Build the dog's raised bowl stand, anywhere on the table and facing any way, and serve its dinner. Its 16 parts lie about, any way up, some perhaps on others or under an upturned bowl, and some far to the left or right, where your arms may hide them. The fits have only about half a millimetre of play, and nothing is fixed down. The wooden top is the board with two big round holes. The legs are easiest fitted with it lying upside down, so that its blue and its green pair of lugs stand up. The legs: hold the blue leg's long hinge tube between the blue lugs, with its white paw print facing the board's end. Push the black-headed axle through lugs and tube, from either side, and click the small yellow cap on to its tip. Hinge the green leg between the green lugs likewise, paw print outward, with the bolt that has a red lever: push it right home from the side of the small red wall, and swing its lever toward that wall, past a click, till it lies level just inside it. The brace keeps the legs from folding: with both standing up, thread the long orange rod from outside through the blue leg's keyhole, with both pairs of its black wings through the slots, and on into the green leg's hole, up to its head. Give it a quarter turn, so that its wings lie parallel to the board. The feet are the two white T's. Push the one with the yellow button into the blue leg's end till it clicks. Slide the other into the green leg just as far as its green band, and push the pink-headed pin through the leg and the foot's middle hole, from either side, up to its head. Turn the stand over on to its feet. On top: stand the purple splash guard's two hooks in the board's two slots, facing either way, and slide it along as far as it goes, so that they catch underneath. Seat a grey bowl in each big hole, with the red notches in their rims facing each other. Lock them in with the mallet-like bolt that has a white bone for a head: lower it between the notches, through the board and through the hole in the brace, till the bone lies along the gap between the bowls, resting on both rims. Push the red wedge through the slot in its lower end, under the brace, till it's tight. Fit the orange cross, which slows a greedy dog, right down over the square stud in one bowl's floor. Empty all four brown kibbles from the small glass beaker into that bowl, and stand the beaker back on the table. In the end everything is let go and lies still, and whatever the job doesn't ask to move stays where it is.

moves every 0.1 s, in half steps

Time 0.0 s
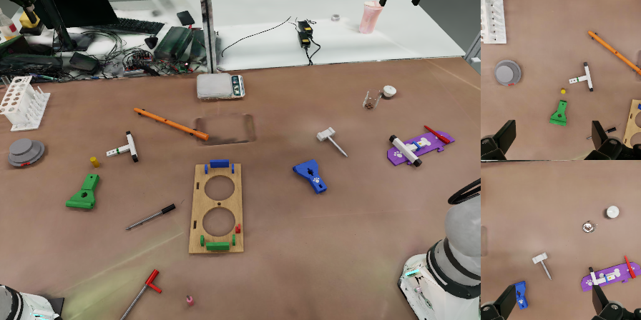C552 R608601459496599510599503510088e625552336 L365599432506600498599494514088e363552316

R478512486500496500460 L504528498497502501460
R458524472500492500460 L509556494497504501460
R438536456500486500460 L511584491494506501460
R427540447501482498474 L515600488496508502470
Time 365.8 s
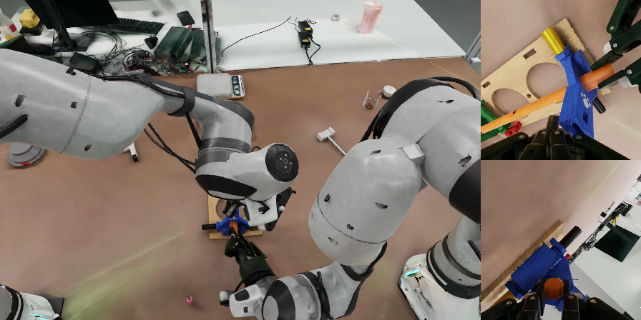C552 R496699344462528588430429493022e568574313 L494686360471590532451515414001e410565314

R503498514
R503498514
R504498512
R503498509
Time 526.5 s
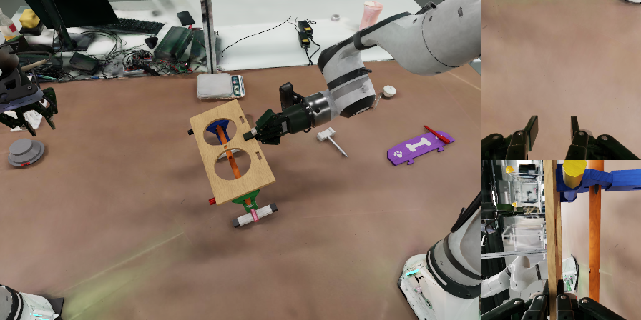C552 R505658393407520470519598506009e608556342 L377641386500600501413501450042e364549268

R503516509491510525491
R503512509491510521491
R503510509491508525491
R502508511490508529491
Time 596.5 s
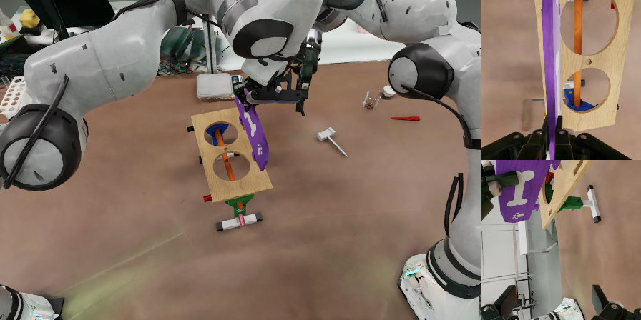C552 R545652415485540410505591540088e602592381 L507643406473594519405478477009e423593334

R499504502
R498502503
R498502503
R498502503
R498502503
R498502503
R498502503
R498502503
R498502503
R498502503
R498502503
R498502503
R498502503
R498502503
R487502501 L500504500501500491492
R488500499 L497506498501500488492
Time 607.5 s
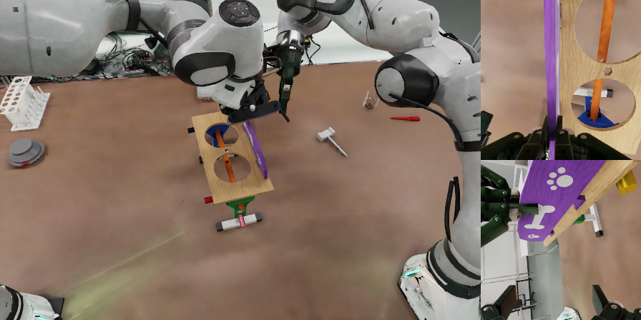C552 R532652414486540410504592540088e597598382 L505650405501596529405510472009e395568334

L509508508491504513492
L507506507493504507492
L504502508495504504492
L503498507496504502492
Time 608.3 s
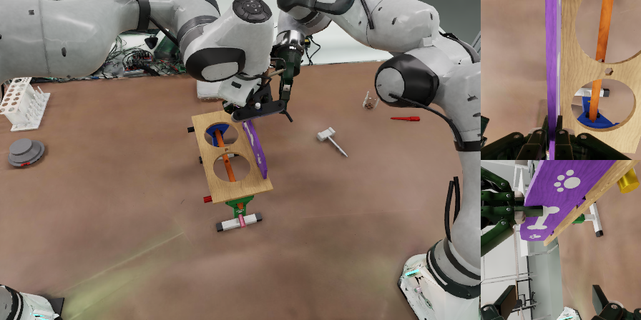C552 R532652414486540410504592540088e597598382 L505651406497597526404505472009e399572336

L503498499
hold
hold
hold
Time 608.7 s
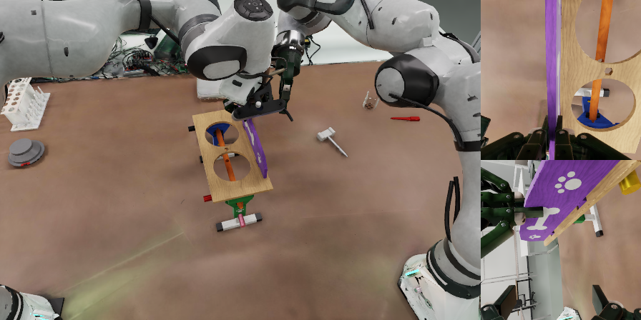C552 R532652414486540410504592540088e597598382 L506651406497597525404504473009e399572337

L499498497
L501498496
L499498497
hold
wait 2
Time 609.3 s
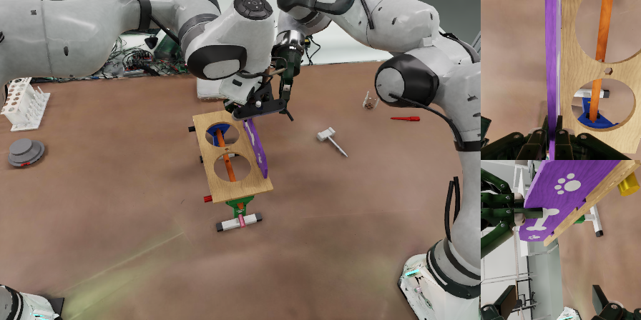C552 R532652414486540410504592540088e597598382 L506651406497597525404504473009e399572337

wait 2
L500502500
L503506499
L504510501501500503492
L507514500
L504516501
L504518501
L503518502
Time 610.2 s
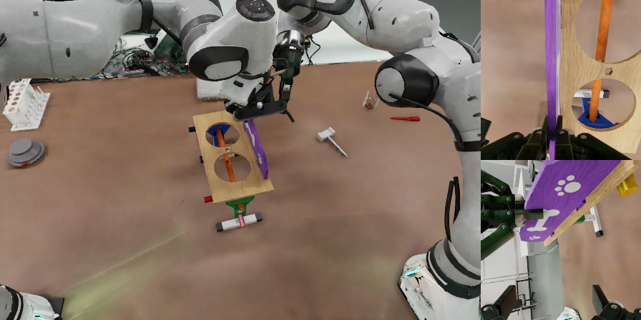C552 R532652414486540410504592540088e597598382 L506651406497597525404504473009e400573337

L503516502
L503516502
L503514502
L503512502
L503508502
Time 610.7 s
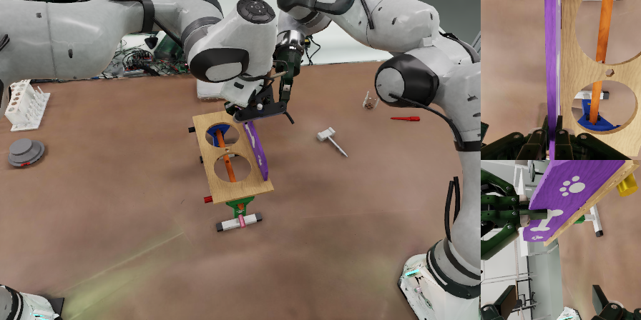C552 R532652414486540410504592540088e597598382 L506653405496597524404503473009e400573337

L502504504
L502504504
L502504504
L501504503
hold
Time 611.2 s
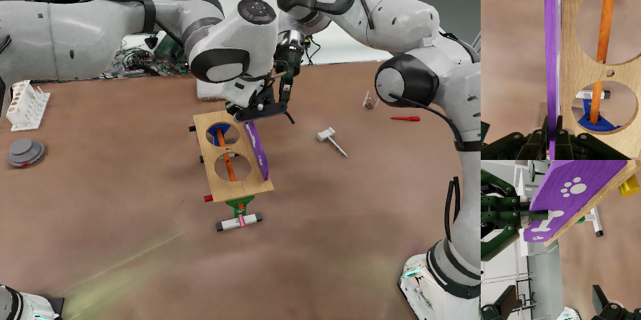C552 R532652414486540410504592540088e597598382 L507653406496597525404503474009e400574337

hold
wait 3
L503502492
L504500486501498503492
L508500481
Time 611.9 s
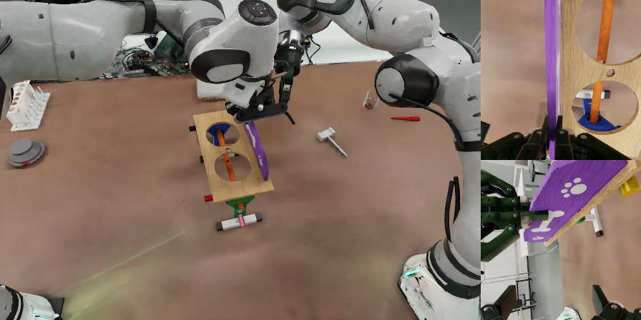C552 R532652414486540410504592540088e597598382 L507653406496597525404503474009e401574337

L508498477
L509500475
L510500471
L508500474
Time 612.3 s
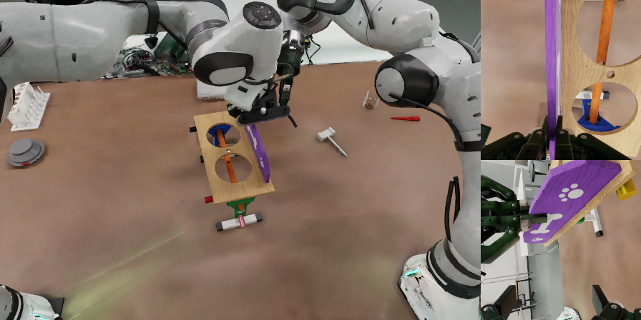C552 R532652414486540410504592540088e597598382 L508653404495596526404502473009e401574337

L510502471496500499492
L509502468
L509502468
L510504463494500498491
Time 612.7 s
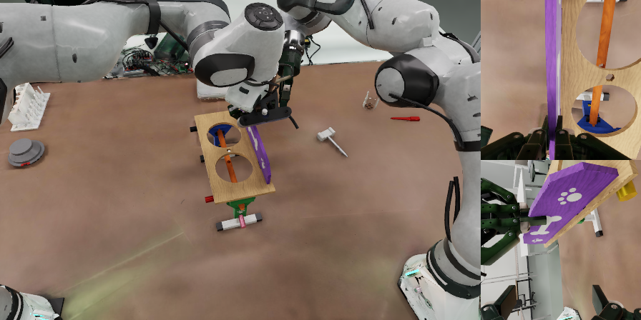C552 R532652414486540410504592540088e597598382 L508653403495596526404502473009e402574336

L510504459494500498492
L510504459492500497492
L507504464492500497491
L505504467494500498491
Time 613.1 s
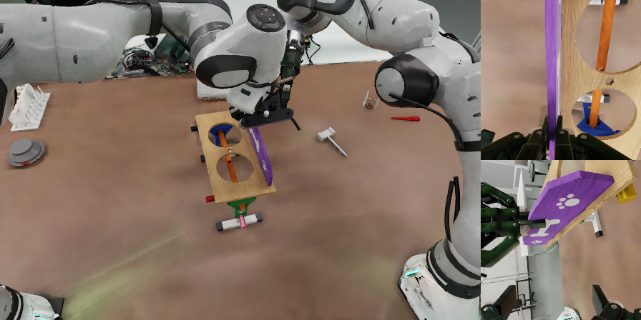C552 R532652414486540410504592540088e597598382 L509653402495596526404502474009e402574336

L504504469494498498491
L504504469494498498491
L504504469494498498492
L503504471494500498491
L503504471494500498492
L502504472494500498491
L502504472494500498491
L500504474494498498491
L500504474494498498492
L502502487496500499492
L502500501500500500492
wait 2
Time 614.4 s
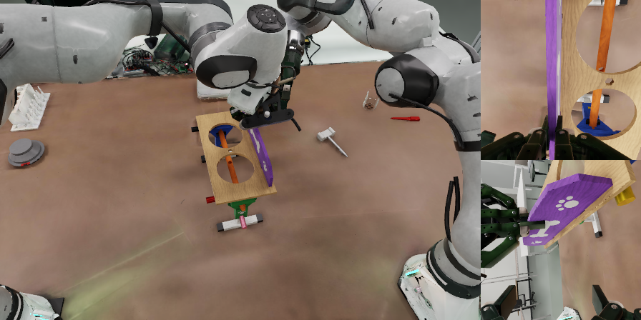C552 R532652414486540410504592540088e597598382 L510653401495596526404502474009e402574336

L502500501500500500518
L502500501500500500518
L502498501500500500518
L502498501500500500509
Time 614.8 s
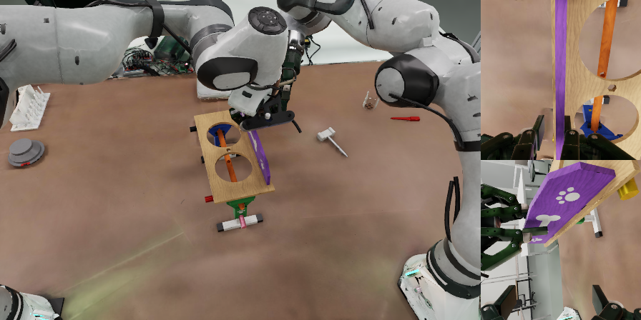C552 R532652414486540410504592540088e597598382 L510654400495597525404502474026e402574336

L498492506
L497488508
L497488508
L497492505
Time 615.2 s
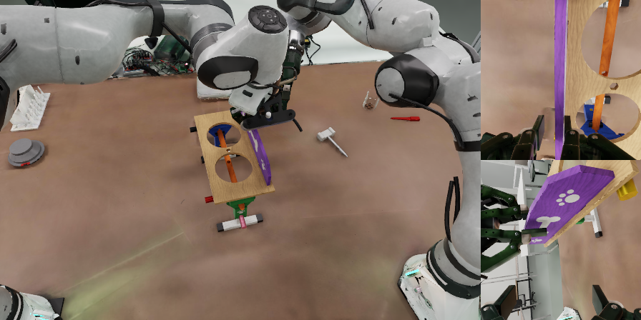C552 R532652414486540410504592540088e597598382 L511653401496597526404503473027e403574336

L493494503
L494498501
L494498498
L494498498
L495498497
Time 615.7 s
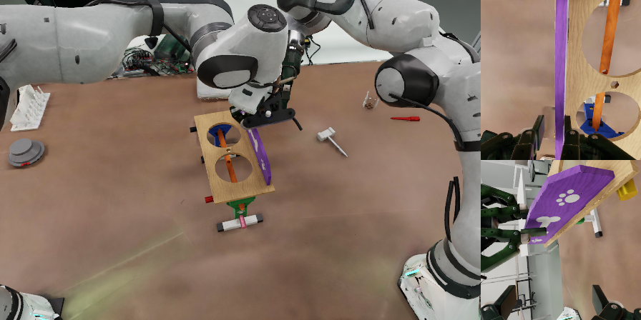C552 R532652414486540410504592540088e598598382 L510653402496597526404503473027e403574336

R528504497501506496460 L497470491
R555506496501512491460 L497444483
R584506493501520488460 L479430481499496502500
R600498490500526486460 L461428479497494501500
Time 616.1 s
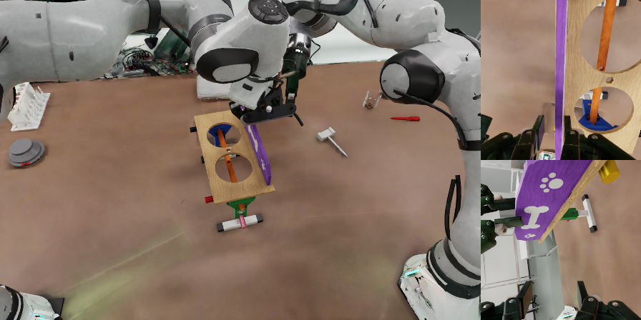C552 R539655415483541410510591540051e600594381 L510647401495596527404503472027e402572335

R608492482501528484470 L444434480496492499500
R581486479501522488479 L449456486496494499500
R577488474502522487489 L428482489496492499540
R574494475503524485500 L412502492496490499540
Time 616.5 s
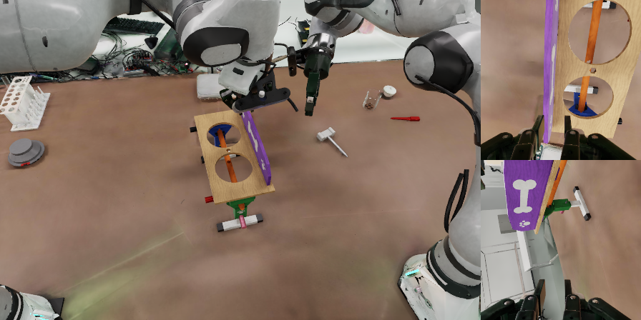C552 R552655415476542412521590537026e607583377 L503639401494596526406503467034e398567331

R581500475504528483500 L396514494494486498540
R565496478502524487500 L415512494497490498540
R566494479502526487500 L412512495498488496534
R567494482501526484500 L412514492498486496521
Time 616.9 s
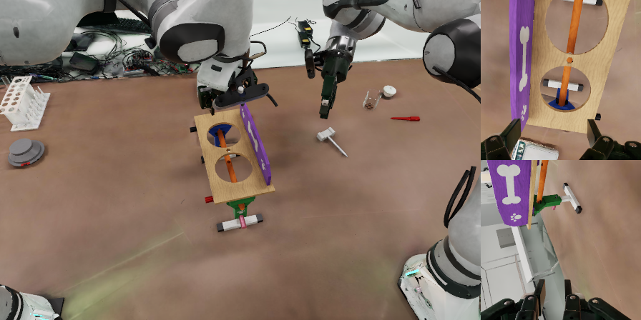C552 R563657413469544416531588535026e611576372 L491640403493597523408503461083e390562328

R575496485502530479500 L403516491499484494509
R558494485502526482500 L420514490501486496500
R558492485502528482500 L416514493501486496500
R559492486502530479500 L412516492499484497500
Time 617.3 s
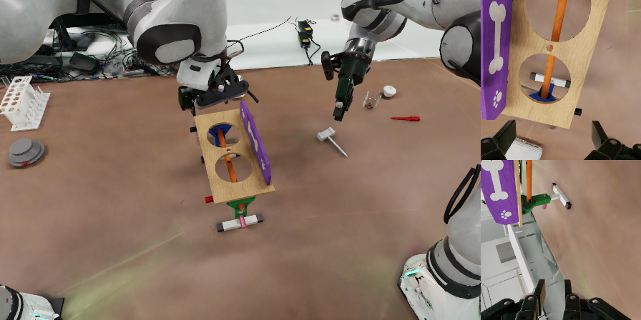C552 R573658412464547420541586532026e616570368 L479641404493597522411504454088e385557322

R567494486501532477500 L403518494499482494500
R551492488502526482500 L422516494501486496500
R553490489502528482500 L418516496501486496500
R555492489500530481500 L414516496499484497500
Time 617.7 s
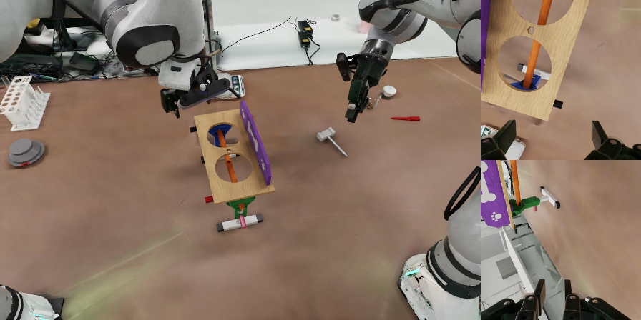C552 R582659412459550424551582527026e619566363 L468643405492598520416505445088e381553317

R563494489500532478500 L405518499499482497500
R550492490499526483500 L421514500501486498500
R550490490502528482500 L418516501502486497500
R552492491502530479500 L416516500501484496500
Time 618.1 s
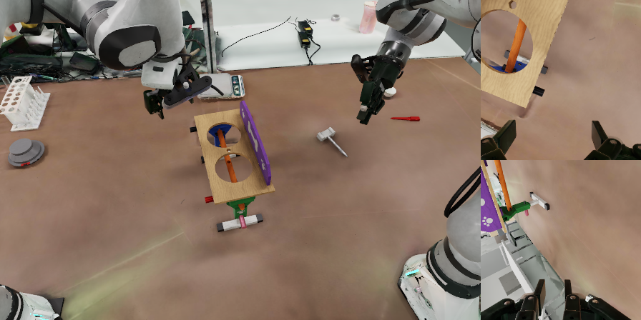C552 R591660411454554429559578521026e622563359 L457645407491598518422505438088e378551311

R559492491503534478500 L406520500501480496500
R546490492502528482500 L421516500501486496500
R549488491501528484500 L418516501501484496500
R550490493500530481500 L416518500501482496500
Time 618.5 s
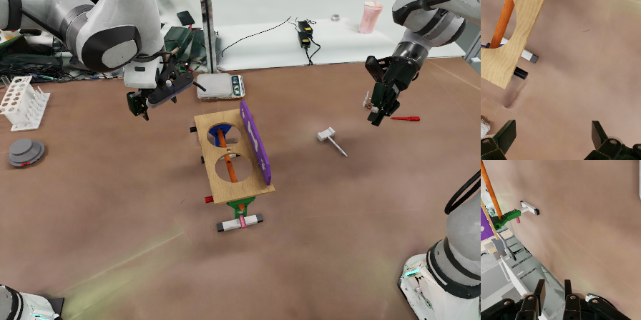C552 R599661410451558435567573514026e625560355 L445647408491598516429505430088e377550306

R559494494500534478500 L406520500501480496500
R545492494499528483500 L426518499501484496500
R548490493501530484500 L422518499501484496500
R549490494500530481500 L419520499501482496500
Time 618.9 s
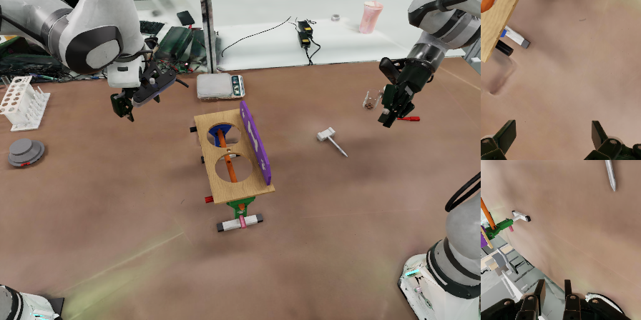C552 R608662410448562441574567506026e627558351 L433649410491599514436505423088e376549303

R557492494502534479500 L410522503501480496500
R544488495502528482500 L425518501501484496500
R547488495502530482500 L423520500501484496500
R549488494500532481500 L421520500501482496500
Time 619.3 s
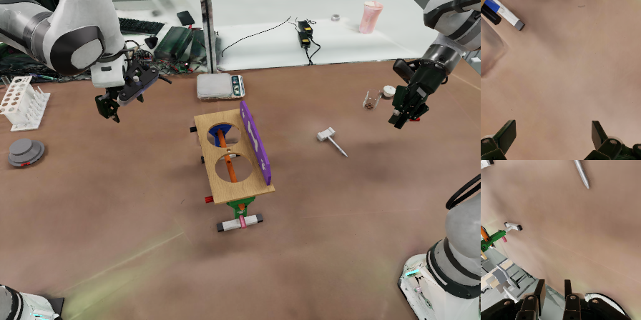C552 R615663409447566447579561497026e630556347 L422651412491599513445506417088e375548301

R557490494500534478500 L411522501501478496500
R545490494501528484500 L429518499501484496500
R547490495501530484500 L426520499501482496500
R549490494502532482500 L426522499501480496500
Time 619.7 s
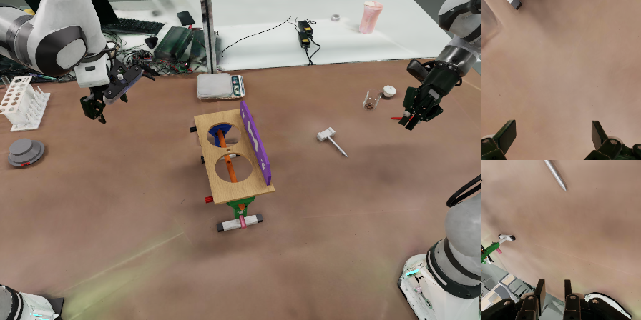C552 R623664409447571453583555488026e632554343 L410653414491599511454505411088e373548300

R557492494502534479500 L415524501501478496500
R544488495501530484500 L431520500501482496500
R547486495501530484500 L428520500501480496500
R550488497501532484500 L426522499502478494500
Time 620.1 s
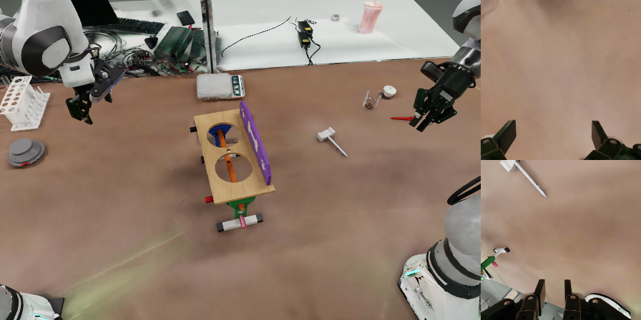C552 R631664408448575460585548479026e633553339 L399655416491599509463505407088e372548301

R557492497502536479500 L415524501500476493500
R544490495501530484500 L433522499501480496500
R547488495501530484500 L431522500501480496500
R549488494501532484500 L431524502501478496500
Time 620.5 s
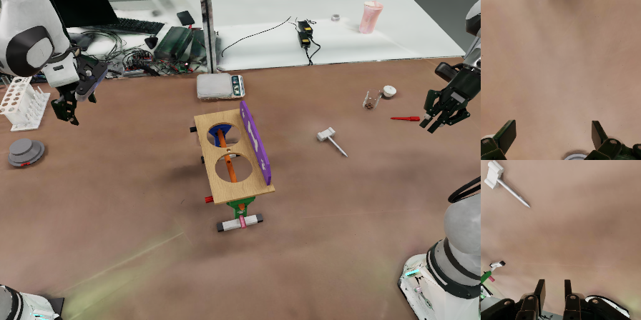C552 R639665408450579466586541469026e635552336 L387657417492599507473505404088e370548301

R558490495500536481500 L421528503499476494500
R545490497501530484500 L438526502499480494500
R548490496501530484500 L436530506500478493500
R550490497501532484500 L436534510500478493500
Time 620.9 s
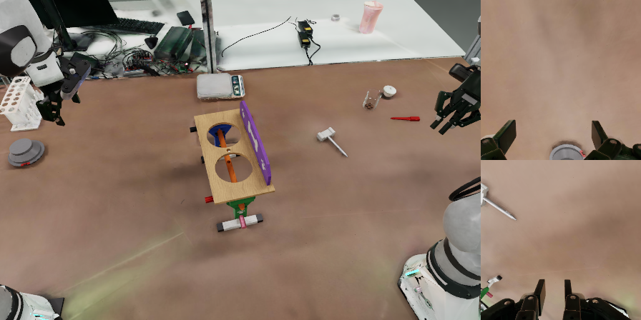C552 R647666407452583471585535460026e636551332 L375659418492600506483505402088e368548302

R560492496502536482500 L425538512500474493500
R545488497503530485500 L443536510499480494500
R549488494503532485500 L439536512499480494500
R552488494501534484500 L437536516499478494500
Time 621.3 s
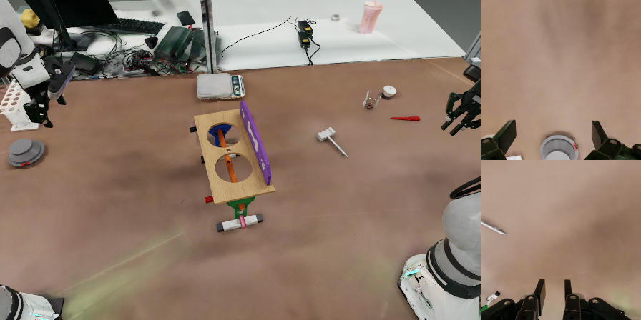C552 R656667407456587477582528450026e637551330 L364662419493600505492504400088e366548304

R561490495502536482500 L425536520497476493500
R547490495503530485500 L440532518499480494500
R551490495503532485500 L437532523499480494500
R554490495501534484500 L435534526499480494500
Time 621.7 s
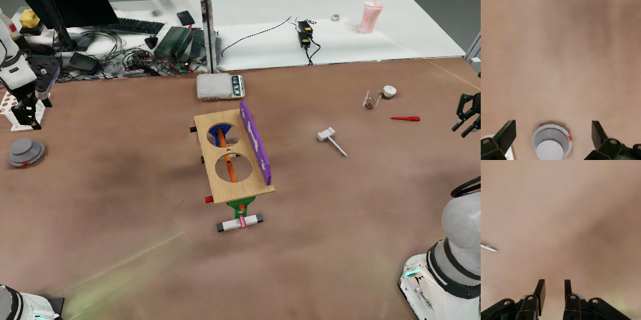C552 R664668406461590482578522441026e638550327 L353664419495600503502503400088e363549307

R563492496502536482500 L425534527499478494500
R550490497503530485500 L440530525499482494500
R554490495503532485500 L436534527499482494500
R558492495503534485500 L434536528499482494500
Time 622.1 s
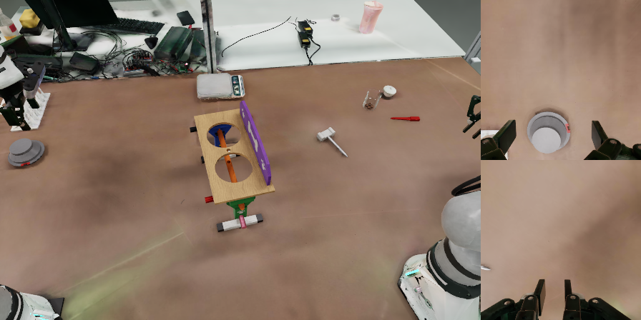C552 R673669406466593487572516433026e638550326 L342667421496600502511503401088e360550311

R567492494502538482500 L422538530499480494500
R552490494502532487500 L439532527499482494500
R557492494503532485500 L435536526499482494500
R561492495504534483500 L434538528499482494500
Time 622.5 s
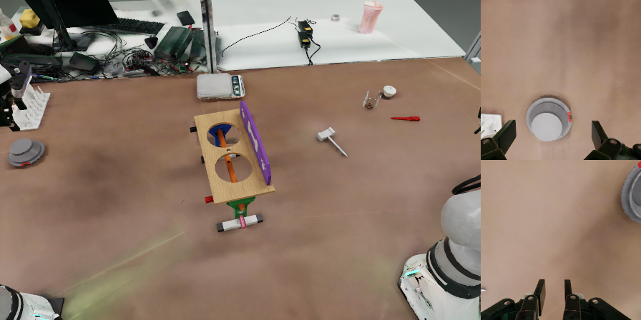C552 R682670405472596491565511425026e639550325 L331670423497600501519502402088e356552315

R573494495503536481500 L424540529499482494500
R557492494503530488500 L440536525499484497500
R561494495503532488500 L437542526498486496500
R571498494503534485500 L436548527499486494500
